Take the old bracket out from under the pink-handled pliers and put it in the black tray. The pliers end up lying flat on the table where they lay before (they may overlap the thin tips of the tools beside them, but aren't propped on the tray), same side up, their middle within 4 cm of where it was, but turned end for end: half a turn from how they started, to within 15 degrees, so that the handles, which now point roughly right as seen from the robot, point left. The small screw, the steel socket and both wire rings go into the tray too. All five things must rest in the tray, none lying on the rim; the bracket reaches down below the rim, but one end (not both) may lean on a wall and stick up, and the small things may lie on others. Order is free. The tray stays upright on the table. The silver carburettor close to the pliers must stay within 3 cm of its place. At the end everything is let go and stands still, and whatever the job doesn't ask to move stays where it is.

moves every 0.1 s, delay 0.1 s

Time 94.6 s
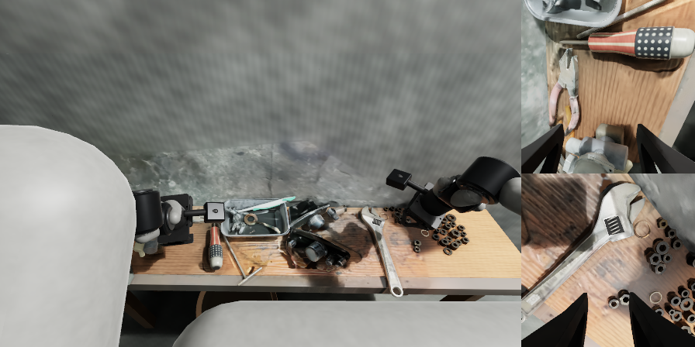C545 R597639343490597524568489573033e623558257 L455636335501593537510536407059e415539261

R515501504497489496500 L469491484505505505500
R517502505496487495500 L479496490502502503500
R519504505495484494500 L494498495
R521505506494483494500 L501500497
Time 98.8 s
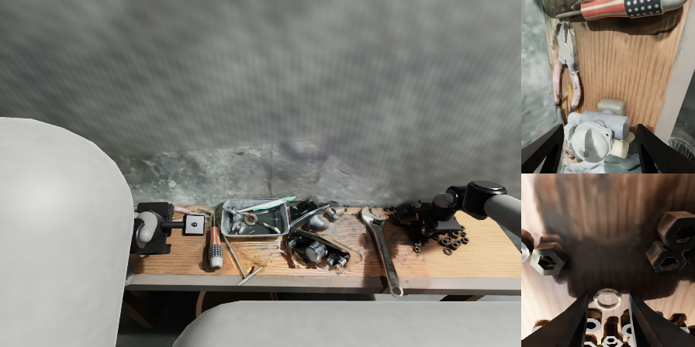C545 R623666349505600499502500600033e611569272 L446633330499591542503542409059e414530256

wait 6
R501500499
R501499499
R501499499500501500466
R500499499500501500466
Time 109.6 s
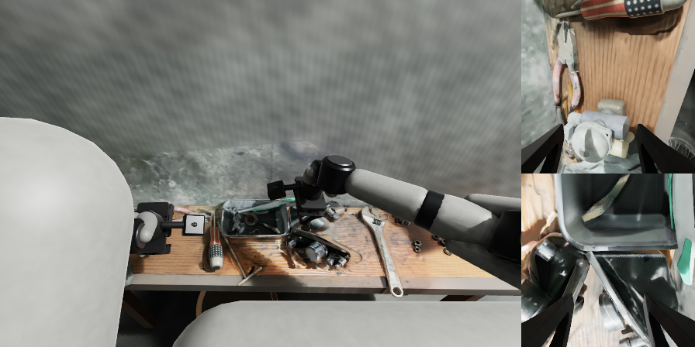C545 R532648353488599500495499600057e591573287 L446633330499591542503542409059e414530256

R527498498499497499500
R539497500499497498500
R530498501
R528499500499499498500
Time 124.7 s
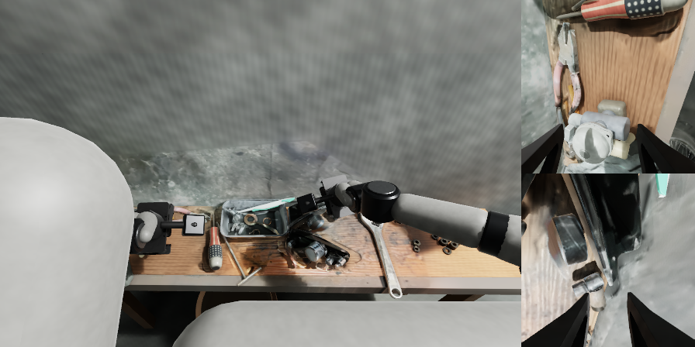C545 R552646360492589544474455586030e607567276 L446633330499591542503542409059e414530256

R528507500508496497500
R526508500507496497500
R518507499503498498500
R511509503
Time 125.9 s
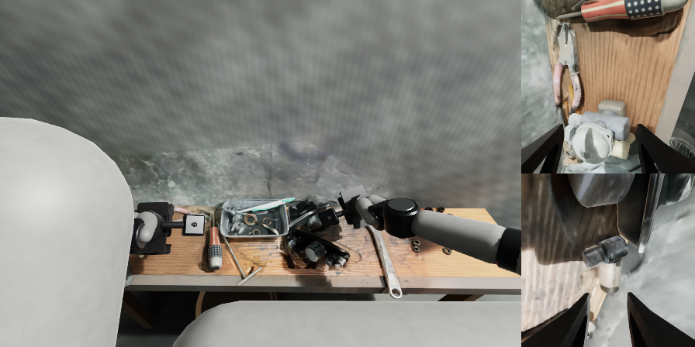C545 R565655363493585553467448579030e609568273 L446633330499591542503542409059e414530256

R499502502
hold
hold
hold
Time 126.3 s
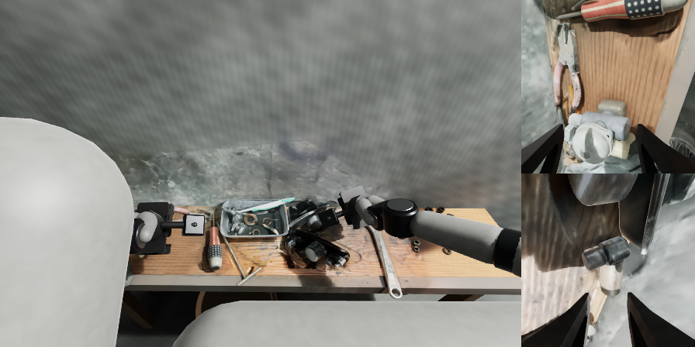C545 R565656363492585553467448579030e608569273 L446633330499591542503542409059e414530256

hold
R499505505500499500500
R499509508
R499508507500499500500
R496506505
R497505505
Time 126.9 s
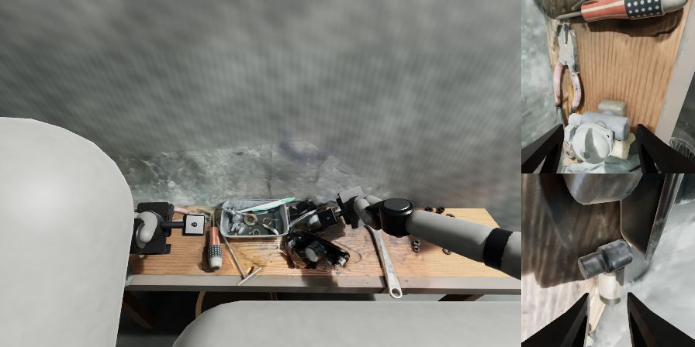C545 R565660366492585553466448578030e606571274 L446633330499591542503542409059e414530256

R499505504
R498505504
R498505504
R498503503
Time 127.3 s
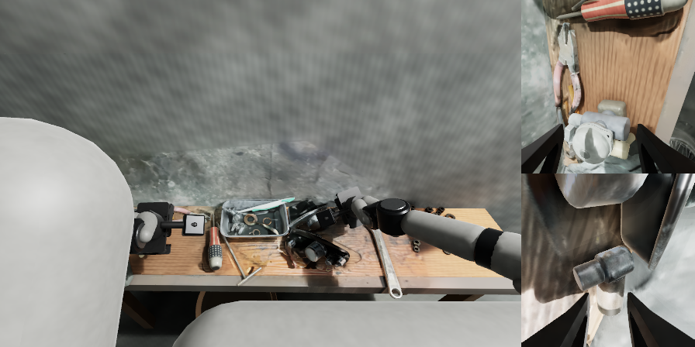C545 R564662367492585553466448578030e604573275 L446633330499591542503542409059e414530256

R498502502
R499503503
R500502502
hold
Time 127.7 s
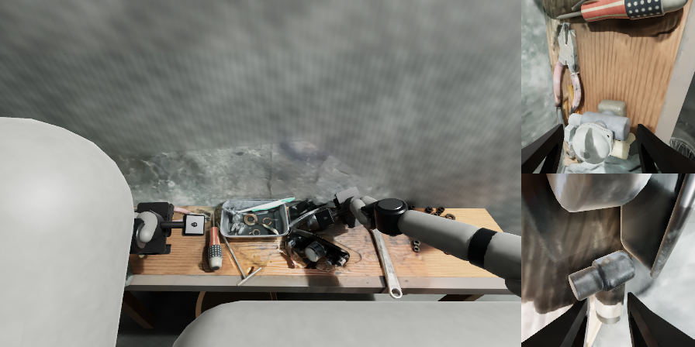C545 R564664369492585553466448578030e602574276 L446633330499591542503542409059e414530256

hold
hold
R499500501500499500494
R499502502500499500494
R500501502500500500471
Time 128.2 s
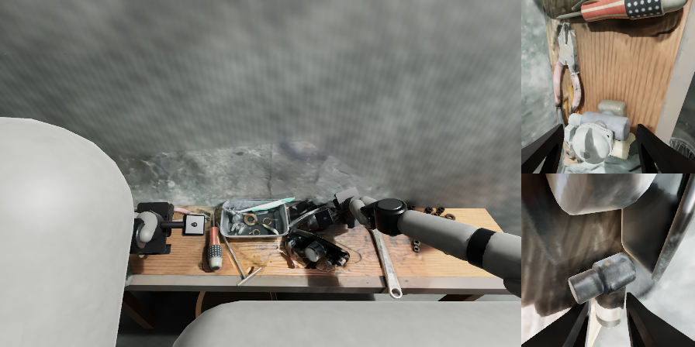C545 R564664369491585553465448578026e602574276 L446633330499591542503542409059e414530256

R500499500500500500475
R500499499500500500478
R500499499500500500478
R501500499500500500478
R501494497
R500487494
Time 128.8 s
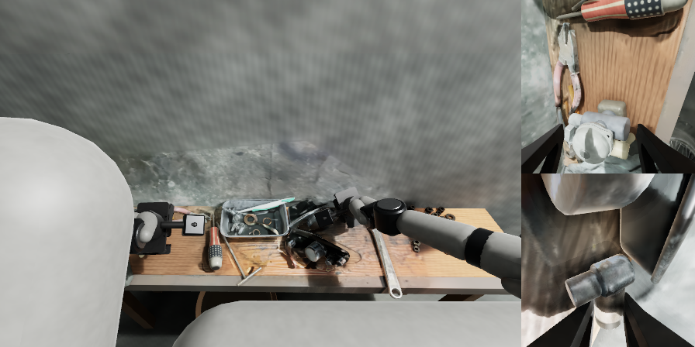C545 R564664369491584553465447578023e602574276 L446633330499591542503542409059e414530256

R502470490
R503457486
R503468492
R506487499
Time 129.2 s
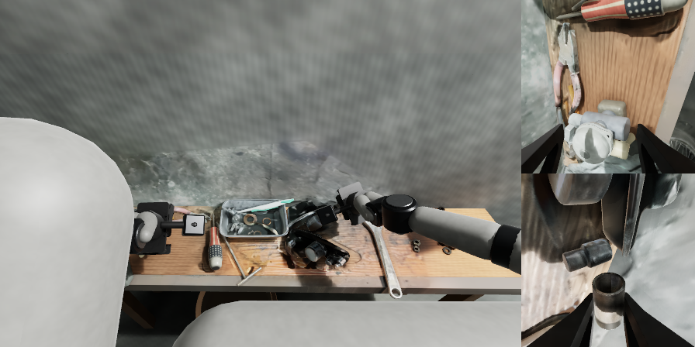C545 R563653366490584554465446577023e608569274 L446633330499591542503542409059e414530256

R506501498
R503502497
R503501498
R502500499
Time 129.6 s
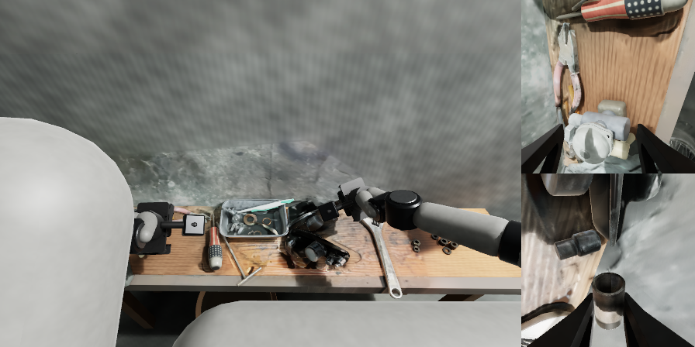C545 R563651366490583554465446577023e609567273 L446633330499591542503542409059e414530256

hold
hold
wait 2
R491488495493504500490
R482477491487508499490
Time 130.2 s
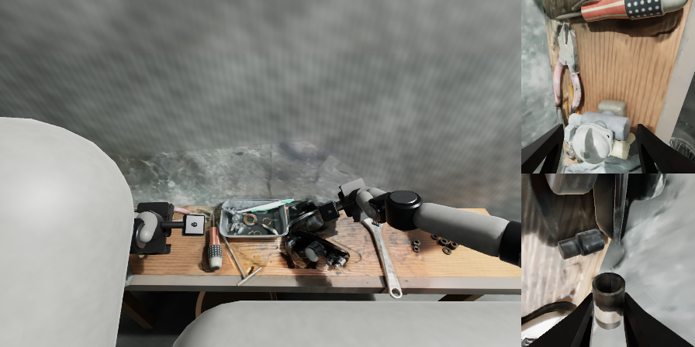C545 R564652364492585552466449579023e609566274 L446633330499591542503542409059e414530256

R465474495490507500490
R458480501494505501490
R458492496493503501490
R459496494493503501490
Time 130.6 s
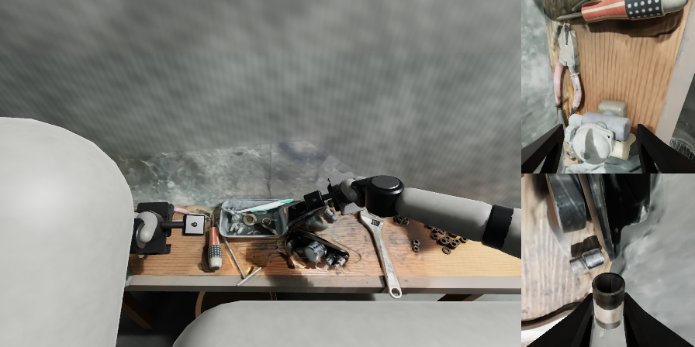C545 R554646361498593538475463590023e605565279 L446633330499591542503542409059e414530256

R459493499494504501490
R460493501495504500490
R458494499494504500490
R458494498494504500490
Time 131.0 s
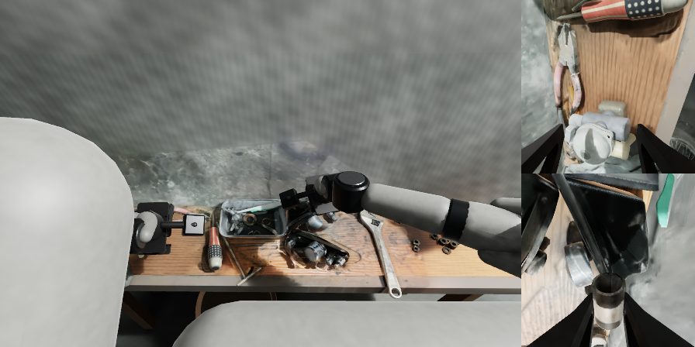C545 R540647358500596527482474595023e596569285 L446633330499591542503542409059e414530256

R458493499494504501490
R458493499494504501490
R458494498494504500490
R458495497494503500490
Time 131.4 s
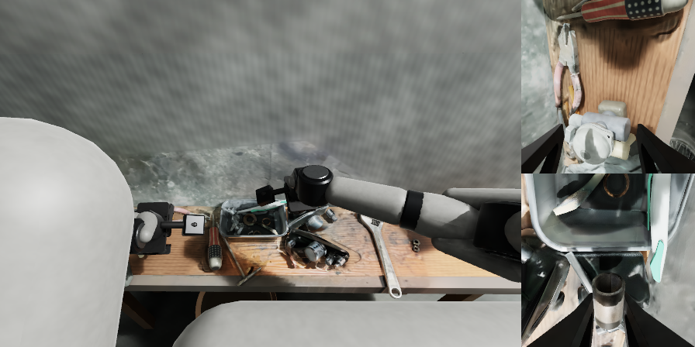C545 R526647356502599516489485598023e584571291 L446633330499591542503542409059e414530256

R457494497494503501490
R458494498494504501490
R458495496494504500490
R462505496495503500490
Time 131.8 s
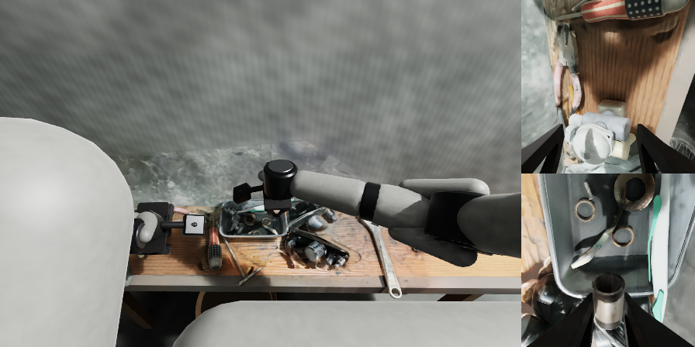C545 R511647354504600505496495600023e570572296 L446633330499591542503542409059e414530256

R468514497496502501490
R476517498497501501490
R485509500
R490506503
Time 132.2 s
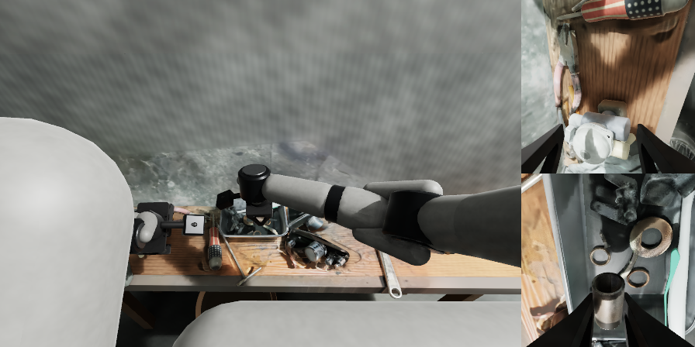C545 R502654350505600497499503600023e557573297 L446633330499591542503542409059e414530256

R492507505503499501490
R494510504
R495510501
R495505503
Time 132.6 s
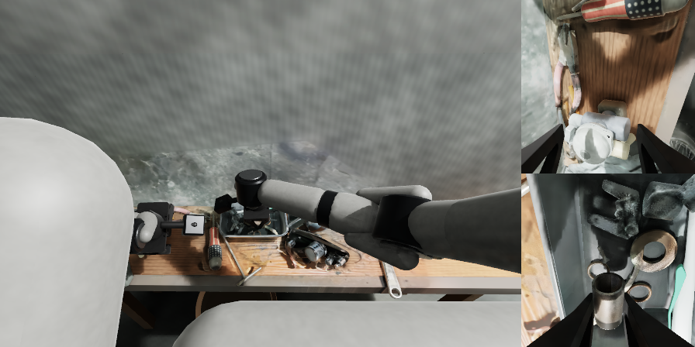C545 R501658351505600498499502600023e554575296 L446633330499591542503542409059e414530256

R494503504
R495503504
R495504503
R495504503
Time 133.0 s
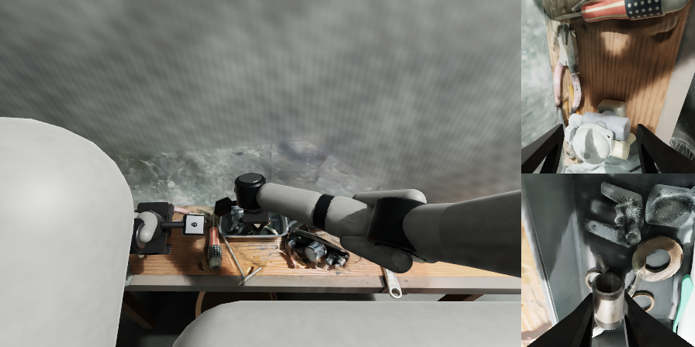C545 R500661351505600498499502600023e552576296 L446633330499591542503542409059e414530256

R495500504501500501514
R495497504501500501508
R496496504502499501507
R497496504
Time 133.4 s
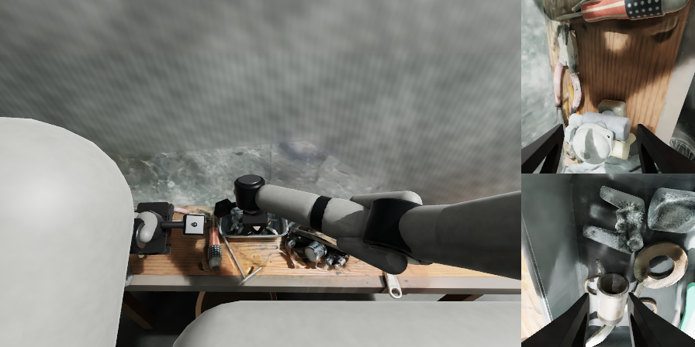C545 R500662351504600498499502600031e551576295 L446633330499591542503542409059e414530256

R498497503
R498497503
R499498502
hold
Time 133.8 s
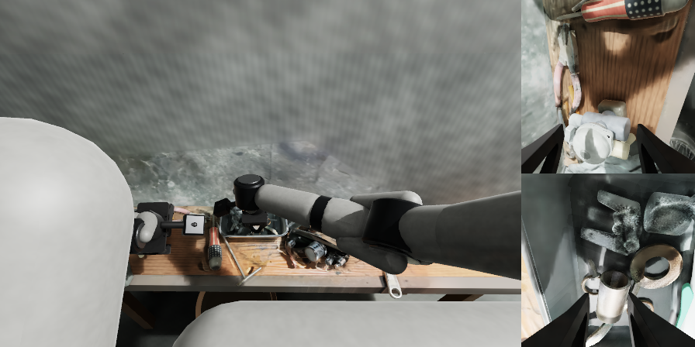C545 R499662351504600499499501600030e551576295 L446633330499591542503542409059e414530256

hold
hold
hold
R500481500
R500462500
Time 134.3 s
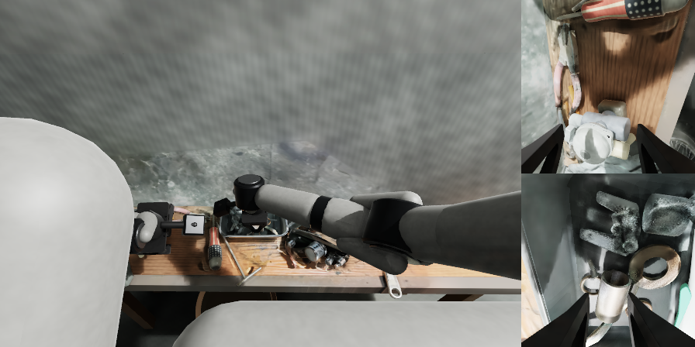C545 R499661352504600500498500600030e552576296 L446633330499591542503542409059e414530256

R511456495
R523460489
R537477483498501499529
R541489482498502498529
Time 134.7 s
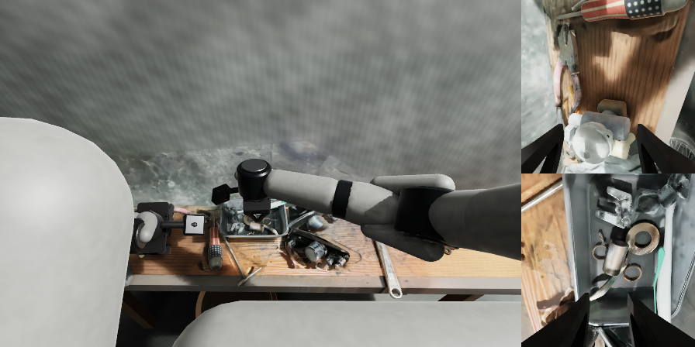C545 R502644349501600502497498600036e563571297 L446633330499591542503542409059e414530256

R536494483498502498518
R531492481
R531488481
R530489483
